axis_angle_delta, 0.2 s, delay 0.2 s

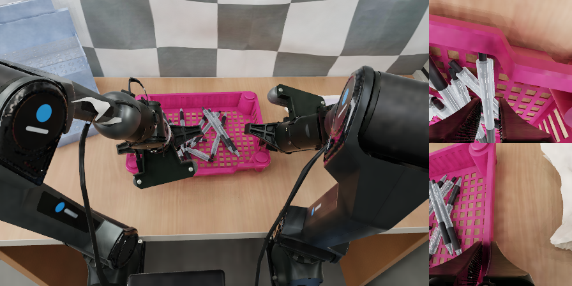R 239 -132 44, 50 34 -80, 4 -93 -37, 7. L 244 87 25, 50 -2 -86, -19 97 -13, 18. Camera -192 1 581, 62 -3 -78, -2 -100 2

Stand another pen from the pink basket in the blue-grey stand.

right position: -0.3 0.1 -0.3; rotation: 0.22 0.95 0.20 1.0; gripper: 0.1
left position: -0.1 0.0 -0.1; rotation: -0.90 0.25 -0.37 0.1; gripper: 0.4
